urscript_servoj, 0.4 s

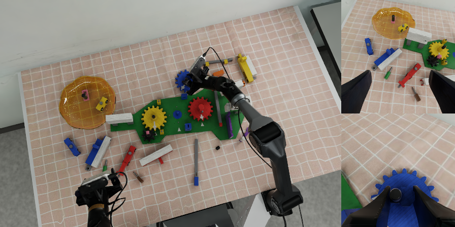R joints 13 140 -108 46 29 -64, 588 -101 45, 52 47 -71, 65 -76 -1, 32. L joints 18 49 -45 -20 46 17, 255 313 250, 71 -2 -70, 8 -99 11, 89. Camera 167 97 1180, 25 -7 -97, -27 -96 0
servoj([0.2205, 2.4410, -1.8926, 0.8089, 0.5047, -1.1088]) # right
rq_move(175) # right
servoj([0.3072, 0.8527, -0.7892, -0.3529, 0.8041, 0.3011]) # left
rq_move(31) # left

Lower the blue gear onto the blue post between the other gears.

servoj([0.2596, 2.2413, -1.8893, 0.7209, 0.8649, -1.1781]) # right
rq_move(255) # right
rq_move(29) # left
